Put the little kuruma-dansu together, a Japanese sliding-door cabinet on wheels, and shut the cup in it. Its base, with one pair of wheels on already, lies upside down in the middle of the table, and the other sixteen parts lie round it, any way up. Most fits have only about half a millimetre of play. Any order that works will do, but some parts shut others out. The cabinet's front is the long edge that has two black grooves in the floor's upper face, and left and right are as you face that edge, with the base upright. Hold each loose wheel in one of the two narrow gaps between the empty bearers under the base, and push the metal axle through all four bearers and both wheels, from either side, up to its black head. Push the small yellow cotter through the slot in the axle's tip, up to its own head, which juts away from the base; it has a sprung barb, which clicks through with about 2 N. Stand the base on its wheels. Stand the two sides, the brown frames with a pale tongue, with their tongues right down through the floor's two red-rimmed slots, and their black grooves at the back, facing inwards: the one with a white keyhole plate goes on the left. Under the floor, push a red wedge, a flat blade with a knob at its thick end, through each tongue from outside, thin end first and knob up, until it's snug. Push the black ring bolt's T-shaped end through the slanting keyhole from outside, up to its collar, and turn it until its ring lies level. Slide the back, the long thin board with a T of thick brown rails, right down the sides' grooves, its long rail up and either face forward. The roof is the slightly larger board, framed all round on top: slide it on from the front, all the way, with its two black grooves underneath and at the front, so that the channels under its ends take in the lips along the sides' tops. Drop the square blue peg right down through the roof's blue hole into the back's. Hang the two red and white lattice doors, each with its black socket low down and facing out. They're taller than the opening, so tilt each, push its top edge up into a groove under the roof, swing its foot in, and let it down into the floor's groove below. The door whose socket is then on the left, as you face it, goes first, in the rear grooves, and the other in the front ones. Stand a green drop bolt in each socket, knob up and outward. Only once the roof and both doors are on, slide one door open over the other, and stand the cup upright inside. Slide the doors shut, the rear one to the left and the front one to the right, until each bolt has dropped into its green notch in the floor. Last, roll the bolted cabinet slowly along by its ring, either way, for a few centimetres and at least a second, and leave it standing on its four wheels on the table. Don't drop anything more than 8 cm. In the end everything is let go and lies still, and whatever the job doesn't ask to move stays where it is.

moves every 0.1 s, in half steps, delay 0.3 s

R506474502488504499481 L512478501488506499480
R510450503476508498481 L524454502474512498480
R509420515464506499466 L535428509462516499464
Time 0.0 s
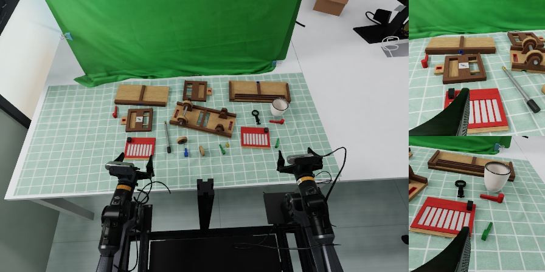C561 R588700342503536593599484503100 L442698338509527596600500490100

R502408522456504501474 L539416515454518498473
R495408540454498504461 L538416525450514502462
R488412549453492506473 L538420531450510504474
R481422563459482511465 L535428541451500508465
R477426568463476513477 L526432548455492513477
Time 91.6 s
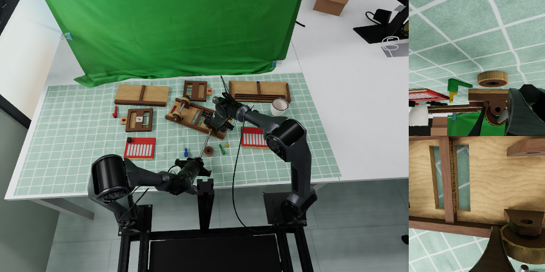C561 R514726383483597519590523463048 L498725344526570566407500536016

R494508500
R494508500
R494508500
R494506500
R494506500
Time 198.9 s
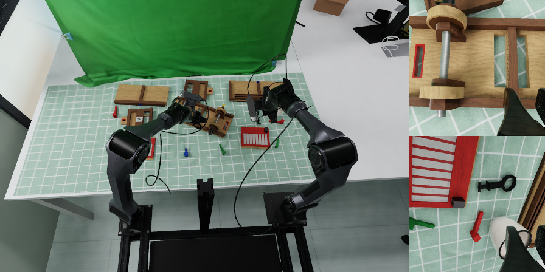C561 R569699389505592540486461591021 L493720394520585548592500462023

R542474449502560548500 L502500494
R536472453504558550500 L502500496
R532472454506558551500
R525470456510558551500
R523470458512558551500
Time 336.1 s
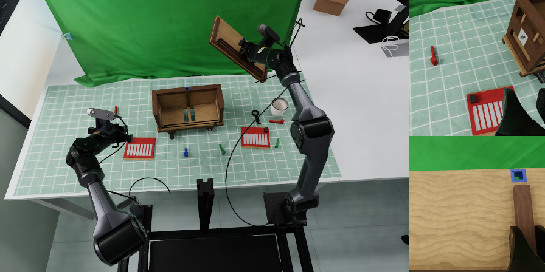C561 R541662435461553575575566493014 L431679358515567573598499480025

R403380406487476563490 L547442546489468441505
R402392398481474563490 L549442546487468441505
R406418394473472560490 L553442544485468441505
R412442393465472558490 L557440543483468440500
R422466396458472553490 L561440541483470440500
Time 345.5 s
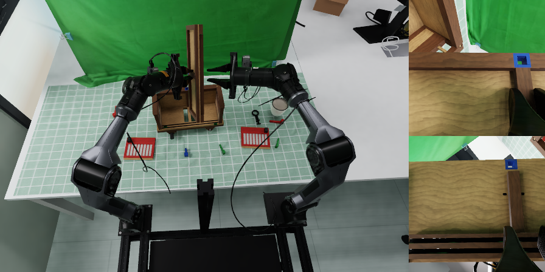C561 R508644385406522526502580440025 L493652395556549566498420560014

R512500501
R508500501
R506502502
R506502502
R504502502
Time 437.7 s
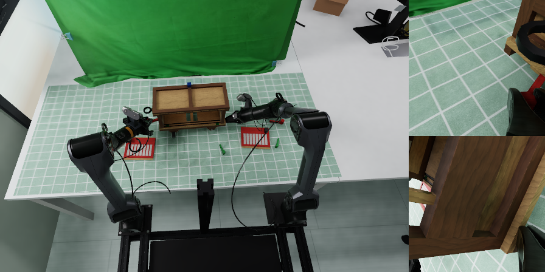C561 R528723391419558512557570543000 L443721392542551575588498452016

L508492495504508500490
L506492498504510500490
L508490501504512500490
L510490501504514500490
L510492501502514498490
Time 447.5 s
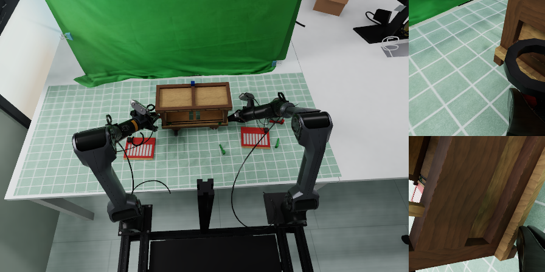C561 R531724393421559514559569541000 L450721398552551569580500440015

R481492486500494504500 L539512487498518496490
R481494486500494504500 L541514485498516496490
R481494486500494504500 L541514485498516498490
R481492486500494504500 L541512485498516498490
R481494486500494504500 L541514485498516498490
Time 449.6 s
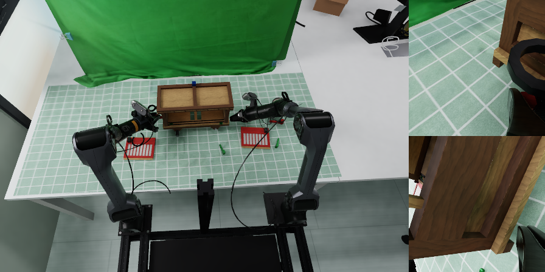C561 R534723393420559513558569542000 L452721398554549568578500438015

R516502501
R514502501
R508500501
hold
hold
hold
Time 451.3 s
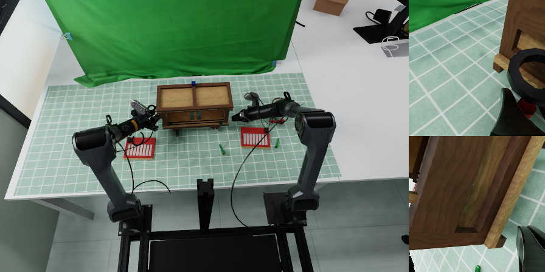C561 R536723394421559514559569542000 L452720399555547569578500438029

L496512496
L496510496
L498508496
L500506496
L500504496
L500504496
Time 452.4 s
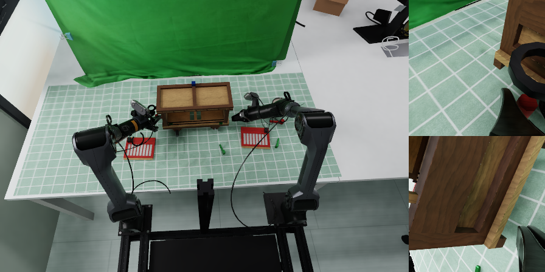C561 R536723394421559514559569542000 L451721398554549569578500438030

R560474499484520501507 L467470459
R583464496470538502507 L443448453507486511500
R587460495460548503500 L433432457517474517500
R579464490453556506511 L425428456520462526500
R573468488451558508508 L413432455520454532500
R568472483453558510511 L402438444517446535500
R564474483453560510508 L393442434517440537500
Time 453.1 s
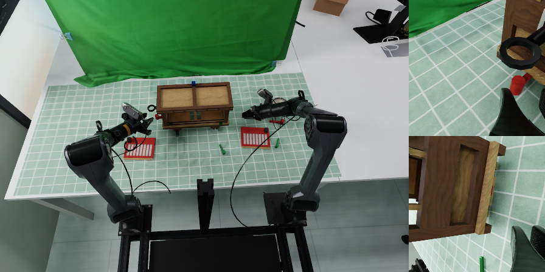C561 R552717394425562522565575511015 L441711389542549576584511446030

R561478485455560513510 L385444431513438535500
R561482487455562513507 L379446432512436531500
R563490489457562513510 L379446430506436525500
R565494489457564515507 L383450425502438522500
R565498491459564515506 L399454408495440510500
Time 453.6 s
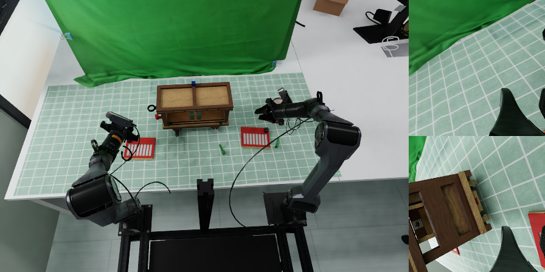C561 R565711391431565532552575460032 L421699376497544590590540484030

R565500493459564515500 L414458395490442501500
R565504493459564517500 L444466399485450487500
R565508493459564517500 L467468411485460481500
R565510493460564519500 L506480442486482471500
R565512493460566519500 L541492469487502465500
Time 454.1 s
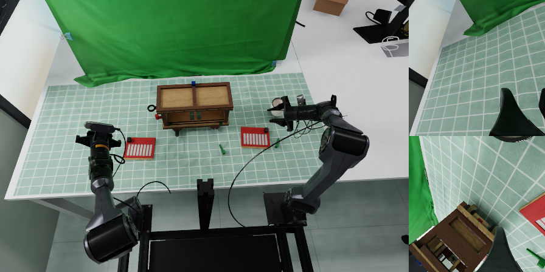C561 R577709389438568540518561423041 L401689357457546578585549518030

R565516495462566519500 L578494498487524455500
R565518495462566521500 L603488514488536449500
R565520495464566521500 L618474531492548449500
R563522495464564523500 L621466541496554450500
R561528495464564523500 L603462542499552458500
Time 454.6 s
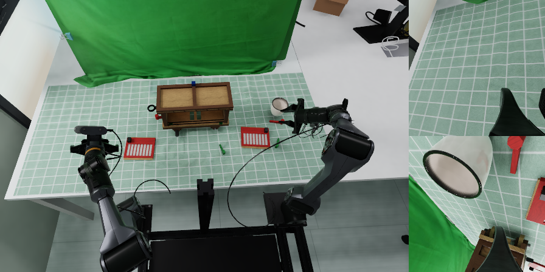C561 R588710387446571545477539411041 L407688349467562571593532516030

R558532497464564523500 L587462541503546464500
R546542506470558520500 L552470528504528476500
R533548513475550516500 L527482516503514486500
R521538514485532509500 L509490509503504492500
R511522509492518505500 L503492508
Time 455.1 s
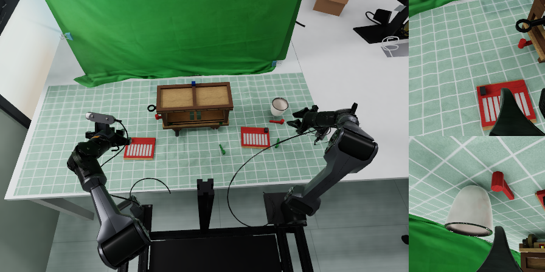C561 R600715386455575548433507426041 L429680356512567573598503480030

R506512506498510502500 L501494508
R504508504 L502494506
R504508504 L500494506
R502508504 L500496504
R502508502
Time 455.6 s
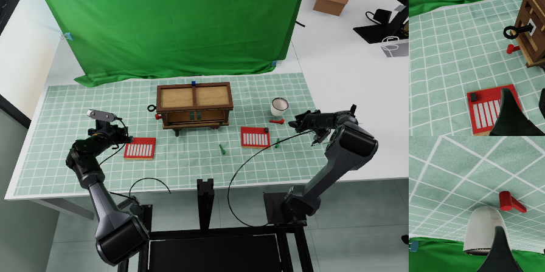C561 R602718387458576549425500434041 L430680357515566573598501479030

R500506502
hold
hold
hold
hold
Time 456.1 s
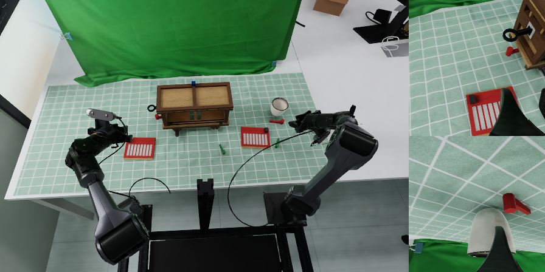C561 R603720387459577550423500436041 L430679357516566574598500479030

R491514509
R484526519
R480536525
R480538527
R488524519
R489522517
R489520517
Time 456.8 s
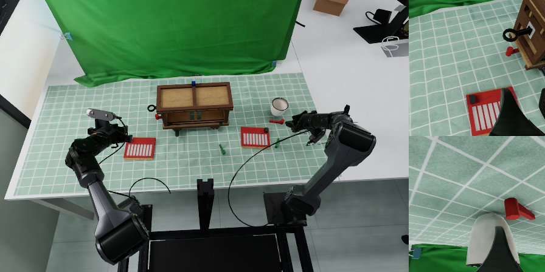C561 R601724390459577549422499437041 L430679357516566574598500479030

R491520517
R493514513
R495510514
R495508514
R497508514
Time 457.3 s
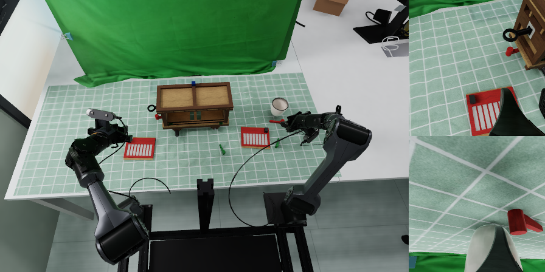C561 R597730393459577549422499437041 L430679357516566574598500479030

R499504512
R499502514
R499502514
R499502514
R501500514
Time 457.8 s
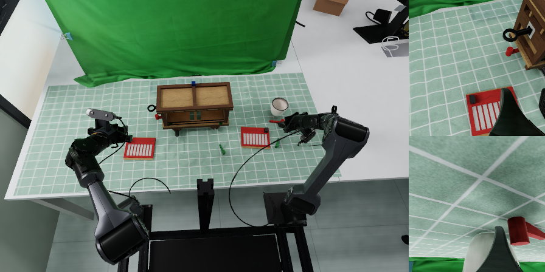C561 R596732394459577549422498437041 L430679357516566574598500479030

R503496512
R503494510
R503492510
R503492508
R503492508
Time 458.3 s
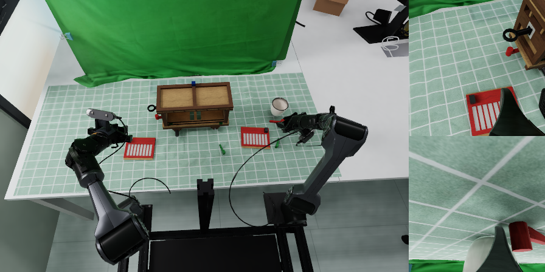C561 R595734395459577549422498437041 L430679357516566574598500479030

R504494506
R502496504
R502496504
hold
hold
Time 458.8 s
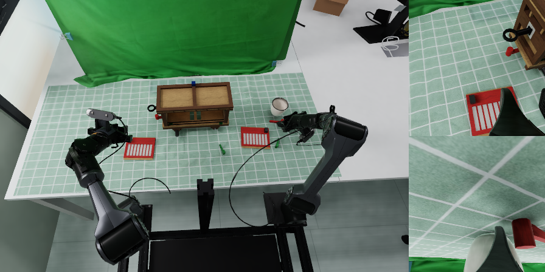C561 R595733396459577549423499437041 L430679357516566574598500479030

hold
hold
R500500498500500500460
R498500498500500500460
R498500498500500500474
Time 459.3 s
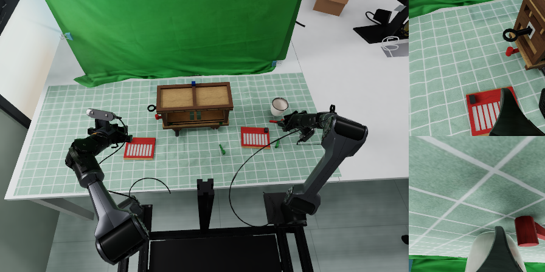C561 R596733396459577550423500436041 L430679357516566574598500479030

R498500498500500500485
R500500498500500500486
R500500498500500500486
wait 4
R500472500 L510516523492500479495
R500442500 L518532548485500459495
R481428483498498502490 L529546564478496444490
R462428467496494504490 L537554569475496438493
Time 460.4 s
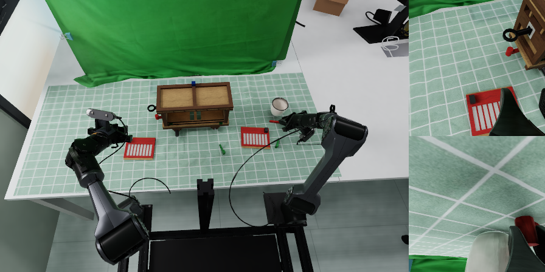C561 R596733396459577550423500437015 L430680358516566573598499479029

R443452439492490505490 L541560569471492436490
R424478418485488507490 L543562570469490437493
R411498409483482507490 L547568566467488439492
R405504410483480507490 L549574564464488441494
R394506440486472505490 L552580556464488445490
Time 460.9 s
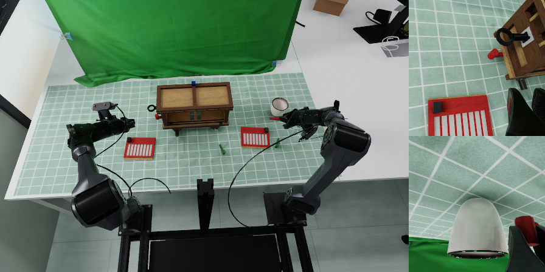C561 R589720389458577547424499435015 L436693373543567560588454489013

R388506467488466503490 L554580552464486447494
R398502522496466502490 L557582543464486453500
R411500565502470502490 L559582539465486457500
R432500597506476500490 L558572529471490466500
R449502608508482501490 L555564520476490474500
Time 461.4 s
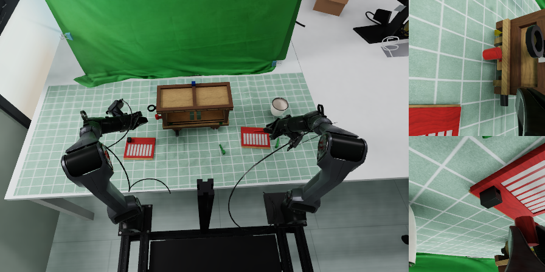C561 R570721378450580533437492423016 L444709383561562550566426511000

R452504601510486499490 L537536511485494487500
R451506592508490499490 L520516506492496495500
R443508568506492500490 L506502502
R438508549504496500490 L504500500
R460506527
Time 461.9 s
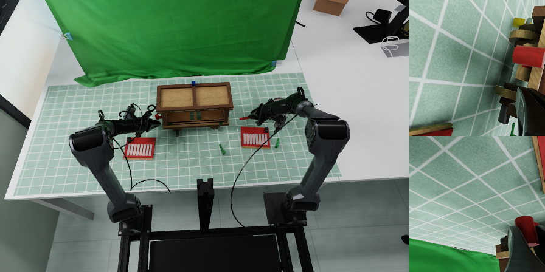C561 R555721400445577531450498414016 L454723388570557543548418530000

R481502517
R497500512
R503502512
R503502510
R503502510
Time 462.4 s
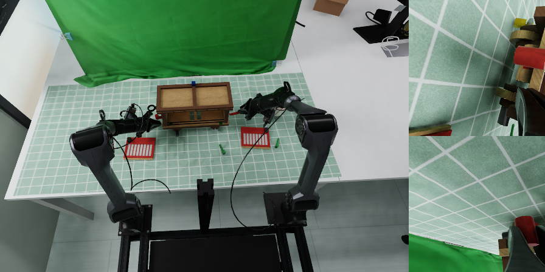C561 R546722404443577529453499412016 L454723388569557543549418531000

R503502508
R504500504
hold
hold
hold
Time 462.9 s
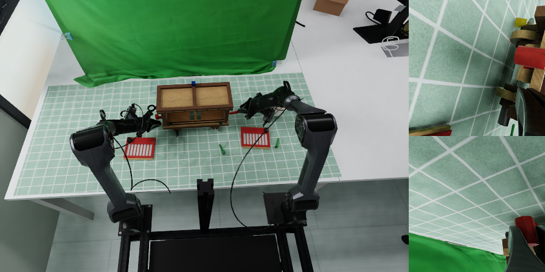C561 R546722406443577530452499412016 L455723388569558543549418531000

R494500500 L504500500
R488500499500498498490 L508500501
R480500500 L512500501
R476500498 L512500499500498498500
R478498496 L508500501
R484496497
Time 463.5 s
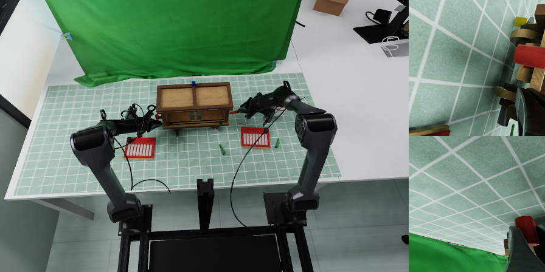C561 R546722406444577530452499412016 L455723388569558543549418531000

R490494499
R492492499
R490494499
R488496497
R488496497
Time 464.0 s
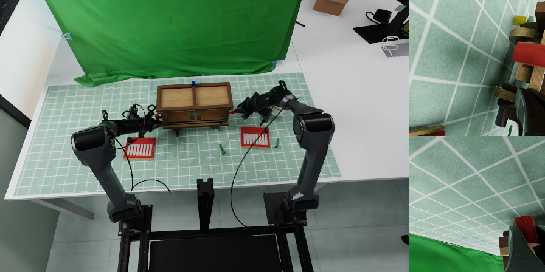C561 R543722406444577530452499412016 L457723388569557544547418532000

R486496497
R486496499
R486496499
R490494501
R494496502
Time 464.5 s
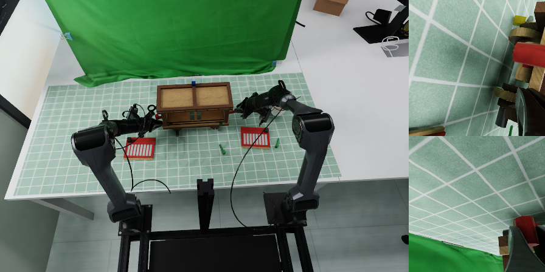C561 R542722406444578530452499412016 L457723388569557544548418531000

R494496504
R494496504
R494496504
R492496503
R492496505
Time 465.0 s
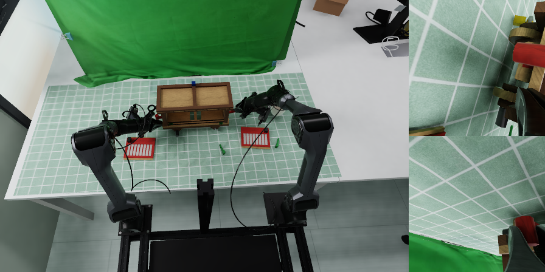C561 R541722406445578530453500412016 L457723388569557544548418531000

R492496505
R494496506
R492496503
R492498501500502502490
R492498497500504502490
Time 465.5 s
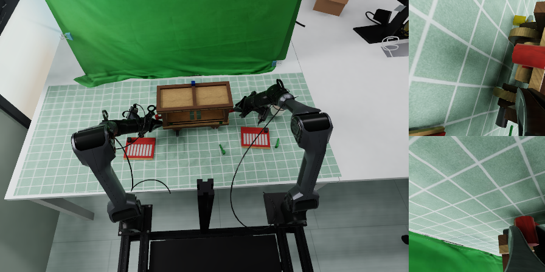C561 R541722407445578530453501412016 L457723388569557544548418531000

R494498496500506502490
R494498494500510502490
R494496494500512502490
R495494492500512502490
R495494492500510502490
